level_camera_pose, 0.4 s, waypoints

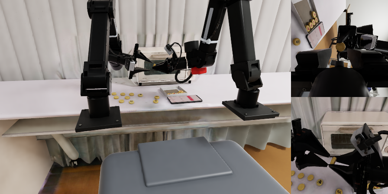R 47 194 797, -97 18 17, -17 -2 -98, 25. L 17 187 801, 96 21 -16, 21 -98 -2, 39. Camera 352, 0 40 92, 100 0 0
R512549449403518517483498402025 L504547450596521484521402498039

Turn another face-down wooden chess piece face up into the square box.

R517555451410535527486535407015 L496554453581549467535416459040
